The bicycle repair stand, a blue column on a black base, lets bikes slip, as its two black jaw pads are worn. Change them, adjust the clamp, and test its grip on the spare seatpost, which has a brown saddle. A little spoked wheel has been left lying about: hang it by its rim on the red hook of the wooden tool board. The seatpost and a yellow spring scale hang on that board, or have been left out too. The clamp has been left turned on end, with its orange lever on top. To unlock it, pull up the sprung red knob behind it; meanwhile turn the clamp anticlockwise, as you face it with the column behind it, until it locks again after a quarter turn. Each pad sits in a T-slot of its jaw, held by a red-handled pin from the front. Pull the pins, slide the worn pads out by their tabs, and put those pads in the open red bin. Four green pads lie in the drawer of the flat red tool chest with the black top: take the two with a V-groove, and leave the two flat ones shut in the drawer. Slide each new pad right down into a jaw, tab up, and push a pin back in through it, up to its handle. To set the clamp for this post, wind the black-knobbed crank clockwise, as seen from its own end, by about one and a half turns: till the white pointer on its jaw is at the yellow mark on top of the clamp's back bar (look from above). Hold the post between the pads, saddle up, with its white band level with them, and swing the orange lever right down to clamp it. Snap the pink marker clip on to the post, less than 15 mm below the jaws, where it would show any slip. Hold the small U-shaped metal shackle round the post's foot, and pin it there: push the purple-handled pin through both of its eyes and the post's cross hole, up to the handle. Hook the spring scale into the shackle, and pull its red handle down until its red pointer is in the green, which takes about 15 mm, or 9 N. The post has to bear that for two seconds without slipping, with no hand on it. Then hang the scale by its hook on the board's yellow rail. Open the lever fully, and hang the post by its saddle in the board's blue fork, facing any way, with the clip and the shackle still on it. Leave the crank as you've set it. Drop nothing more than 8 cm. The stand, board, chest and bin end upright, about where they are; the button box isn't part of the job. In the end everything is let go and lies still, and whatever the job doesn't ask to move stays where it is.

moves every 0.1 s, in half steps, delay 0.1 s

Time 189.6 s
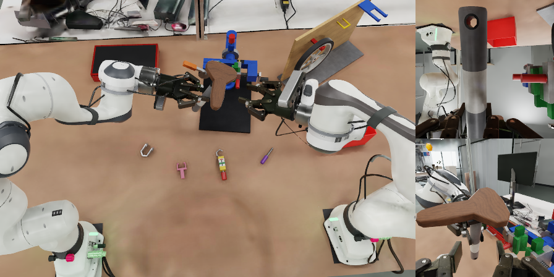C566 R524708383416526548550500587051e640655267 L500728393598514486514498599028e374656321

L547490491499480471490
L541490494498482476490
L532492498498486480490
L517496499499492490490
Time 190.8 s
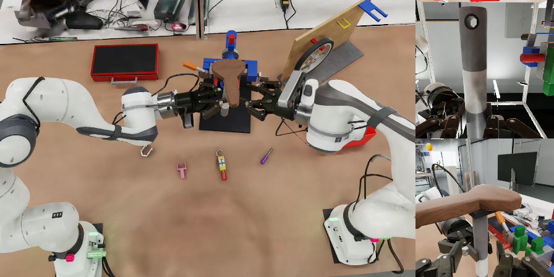C566 R524708383416526548550500587051e640655267 L516722390598480509491500600028e376661328

hold
hold
L499504497
L498504499
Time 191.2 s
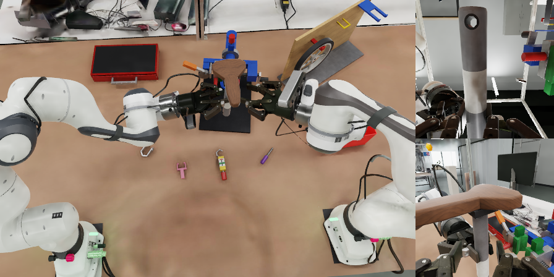C566 R524708383416526548550500587051e640655267 L517722389597479510490500599028e376661329

hold
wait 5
R490500505501500503500
R481502512
R466508522501498503500
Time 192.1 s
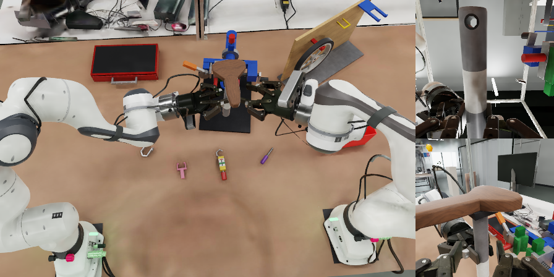C566 R523708383416525548550500587051e640655268 L517722389597479510490500599028e376661329

R461508526
R467506520502498501500
R476504513
R479504511
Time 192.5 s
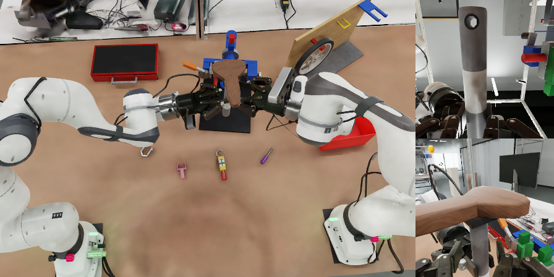C566 R517710387415524547548500588051e634652274 L517722389597479510490500599028e376661329

R480504514
R484502511
R489502507
R489502507
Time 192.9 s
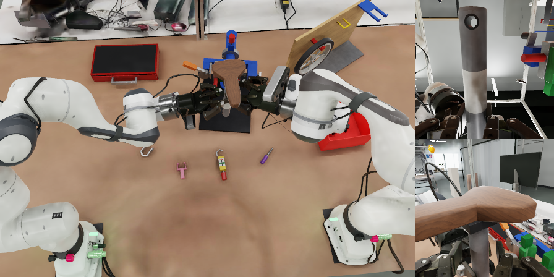C566 R514710389415524547548500588051e631651277 L517722389597479510490500599028e376661329

R485504510
R484506511
R489504507
R495500504502500501460
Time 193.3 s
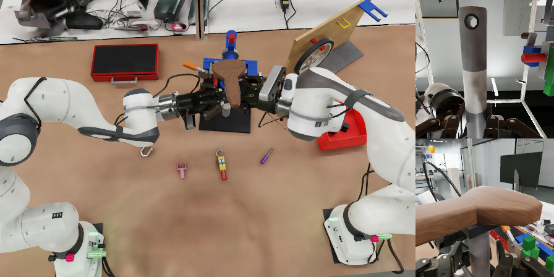C566 R512711390415524547548500588051e629651279 L517722389597479510490500599028e376661329

R498498503502500501460
R498500503501500503460
R499500502499500502463
R499502502500500500472
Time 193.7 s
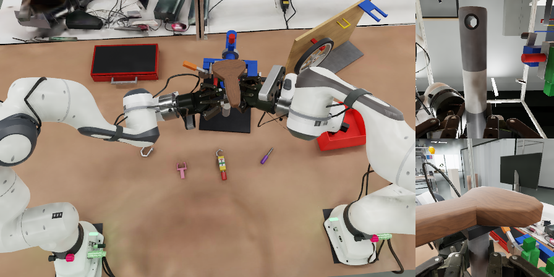C566 R511711390415523547548500588028e629651279 L517723389597479510490500599028e376661329

R499500502500500500473
R499500502500500500473
hold
hold
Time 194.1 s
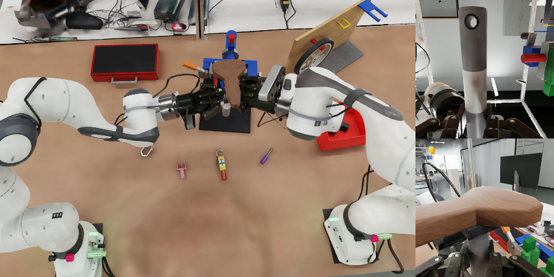C566 R511711391415523547548500588028e629651279 L516723390597479510490500599028e376661329

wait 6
L501500498500502500523
L501500498500502500523
L501500498500502500523
R500496500 L497510505499498502514
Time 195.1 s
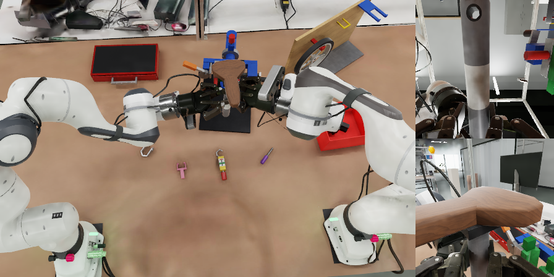C566 R511712391415524547548500588028e629651280 L517722389597479509491500600040e376661329

R501492498 L484510504500498500505
R501496498 L475508499
L454510496
L440512492
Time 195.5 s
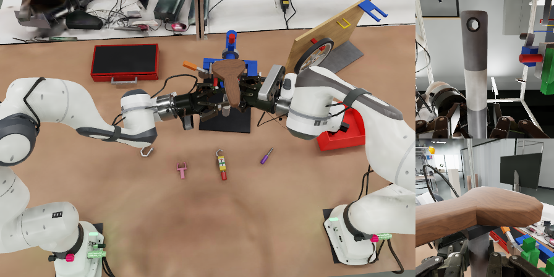C566 R511711391415523547548500588028e629651279 L513723389597479510490500599050e375660328

R501486503500504500490 L436510494506502501500
R502470508501506498490 L443506498512504503500
R501446517504512498490 L460500504517504503481
R499436521504514498490 L471496506520504502481
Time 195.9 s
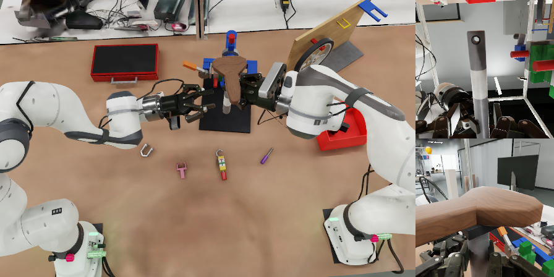C566 R512707392416523550551499586028e629651279 L502725389598480508491493599048e373657323

R498440522502514497490 L480496507520504502485
R499442525501516498490 L482496510521506503494
R500442531501516498490 L483494513525506505500
R500440531502516497490 L485492514525506505500
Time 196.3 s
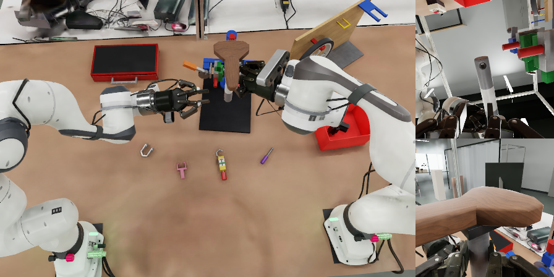C566 R512694397423523559560497580028e627651278 L497724391598481501494477597031e372657323

R500442535502518497490 L484494511523504504500
R500444539501520498490 L484494511526506504500
R497446540500518500490 L484494511526506504500
R499454548498520499490 L481492516527506505500
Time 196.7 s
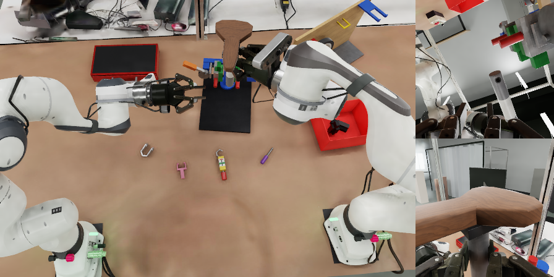C566 R513681404431523569570495572028e623651282 L494722393599484494499459591031e371657323

R501458557498524499490 L482492515530506504500
R499472541499518502490 L485494510521504503500
R496488537498520503490 L483494513523506504500
R501502545496526502490 L480494514534506506500
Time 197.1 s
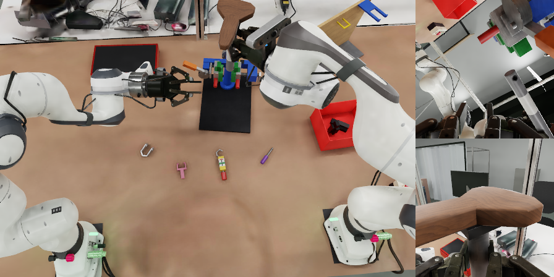C566 R513673413441523577579496561028e614652287 L491720396599489488503442582031e370657323

R501516557493532503490 L476488521538508507500
R500524551494530506490 L480490518532508505500
R500522535496522502490 L488498509521506503500
R496508511500508500490 L486496512524506503500
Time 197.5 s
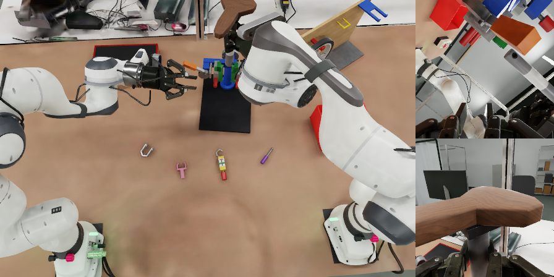C566 R514678423457525586589500545028e600656288 L487718400598496482509425565031e369657323

R498492499 L483496513532508505500
R505492503 L487494513520506505500
L488496512517504503500
L490502508522506502500
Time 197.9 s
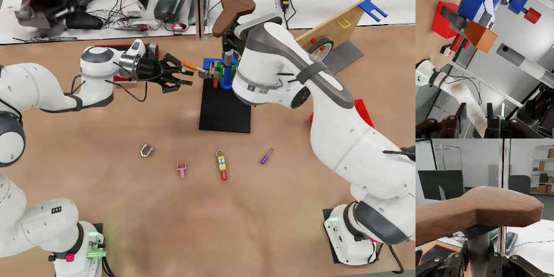C566 R514678424458525587590500543028e597657289 L485716402597502478514415550031e369658324

L487498513521506503500
L492498509512504503500
L494502506513504501500
L493500508518506501500
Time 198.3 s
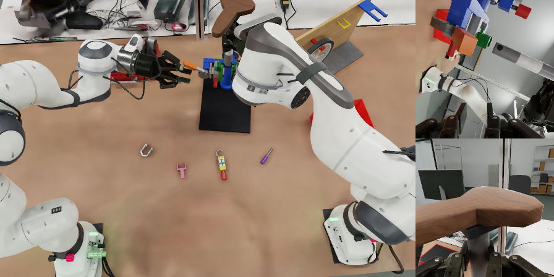C566 R513678424458525587590500543028e597657289 L483716404597507475516409538031e368658324

L489498514520506502500
L490498513517504503500
L495502504508502502500
hold
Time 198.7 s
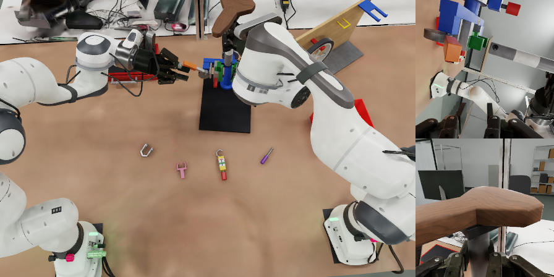C566 R514678424458525587590500543028e597657289 L481715406596511473519405526031e368658325

hold
hold
L492500509517504503500
L486496515533510503500
L482492522537512504500
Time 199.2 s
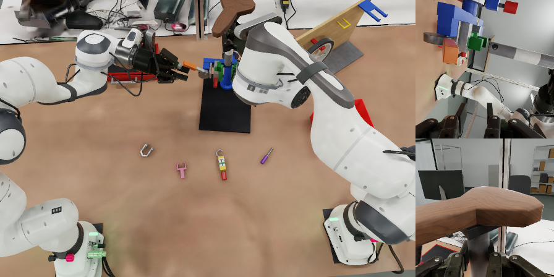C566 R514678424458525587590500543028e597657289 L480715406595515472520403517031e368658325

L483496520536512503500
L486500520535512504500
L486494520535512504500
L486494520536512503500
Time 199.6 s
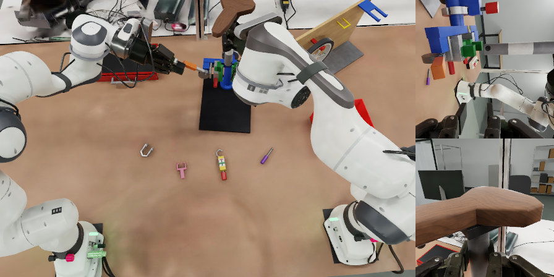C566 R514678424458525587590500543028e597657289 L477714410592526469523404488031e368659326

L484498519536512503500
L487500518535512504500
L489498519536512505500
L491500518536514505500
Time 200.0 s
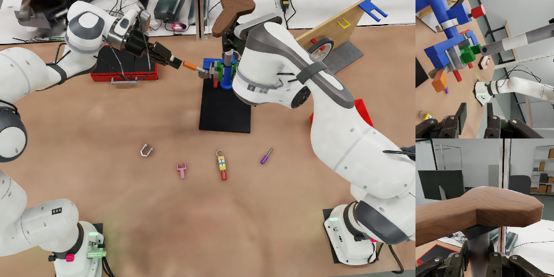C566 R514678424458525587590500543028e597657289 L474713414588537470523411460031e368659326

L492502516534514506500
L495502516534514506500
L498504515534514506500
L499508513534516506500
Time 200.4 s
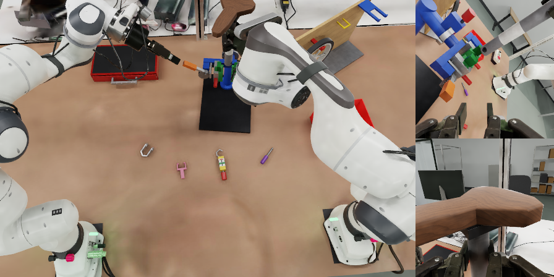C566 R514678424458525587590500543028e597657289 L472713417583548472521426436031e369659327

L499508513535516507500
L500508512534516506500
L501510510533516508500
L503510511533518508500
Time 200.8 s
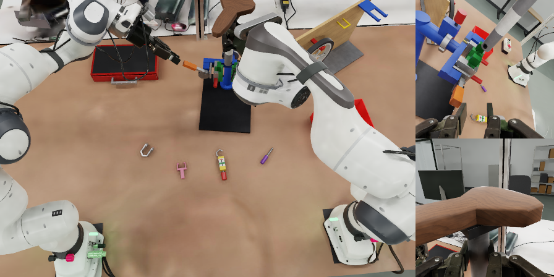C566 R514678424458525587590500543028e597657289 L472715420577559476515446417031e371659326

L503508514534516509500
L502508513534516509500
L501510510534516509500
L502510508533516508500
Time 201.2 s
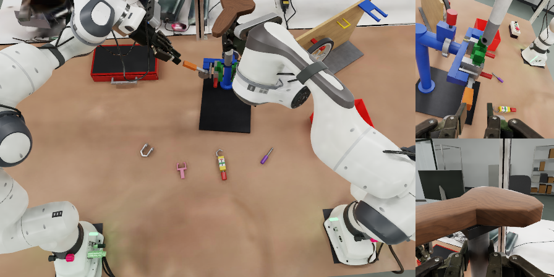C566 R514678424458525587590500543028e597657289 L473717422570569483506470405031e373658325

L503510511534516506500
L500510512534516506500
L501508510533516508500
L501506505520510505500
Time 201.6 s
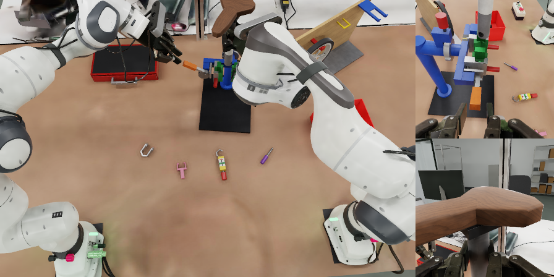C566 R514678424458525587590500543028e597657289 L473718424565576492495495400031e374657322

hold
L496502502
hold
hold
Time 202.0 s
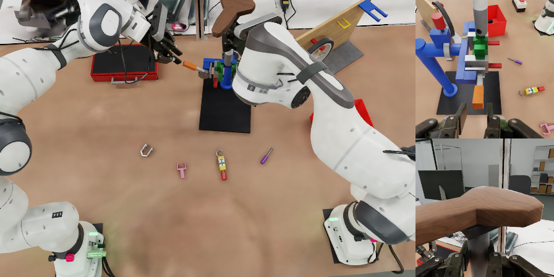C566 R514678424458525587590500543028e597657289 L473719425563577495492500400031e375656321

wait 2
R500504500
R499508502
R498520503
R499526506
R499536506
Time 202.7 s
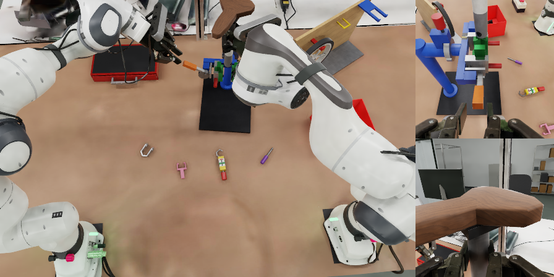C566 R513680424458526587590500544028e596658288 L473719425564577495492500400031e374656321

R498536503
R499540502
R502540501
R502548501
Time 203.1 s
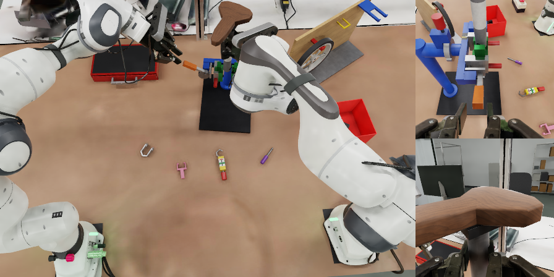C566 R513688424458526587590500544028e592661284 L473719425564577495492500400031e374656321

R502552501e458538461
R502560501
R500562500
R502538501
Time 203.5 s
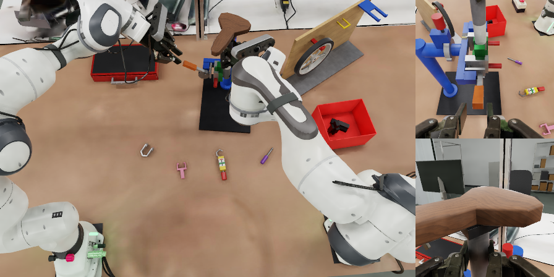C566 R513700424458526587590500544028e585668277 L473719425564577495492500400031e374656321

R506526506
R505526503
R506536501
R504528500
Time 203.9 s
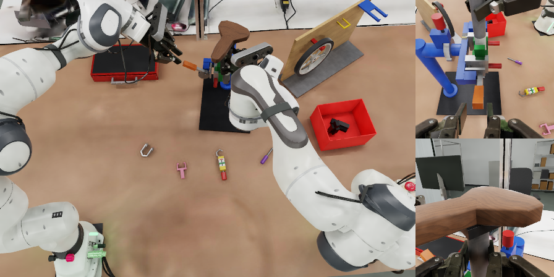C566 R513707425458526587590500544028e580673274 L473719425564577495492500400031e374656321

R504520500e479532480
R507516504e480530483
R506512501
R504510500
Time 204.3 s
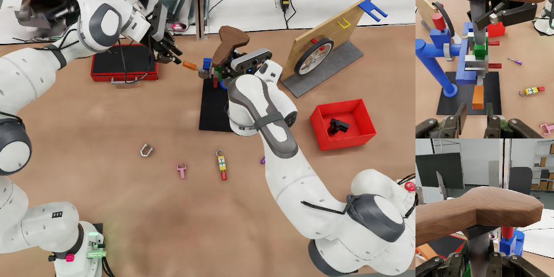C566 R513712425458526587590500543028e576679271 L473719425564577495492500400031e374656321

R506508501
R510512503
R509512501
R506506501e488524486
